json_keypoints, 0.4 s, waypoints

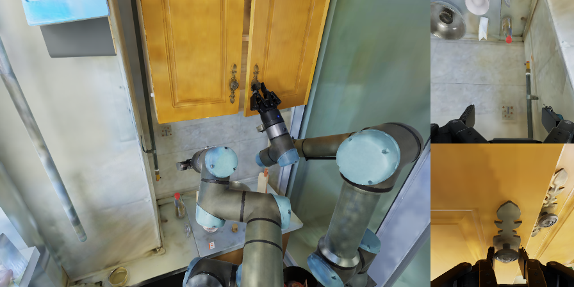R 447 -13 851, 70 8 71, -12 99 0, 34. L 371 282 612, 84 3 -54, -3 100 0, 88. Camera -269 436 1055, 82 -31 -49, -35 -94 0
{"right": {"points": [362.7, -23.3, 765.7, 449.9, -40.5, 850.8, 443.6, 13.6, 850.8]}, "left": {"points": [270.0, 278.6, 675.9, 369.5, 335.5, 611.4, 373.0, 227.9, 611.8]}}

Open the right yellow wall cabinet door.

{"right": {"points": [342.1, -34.4, 765.7, 427.1, -28.7, 850.7, 423.3, -8.8, 850.8]}}
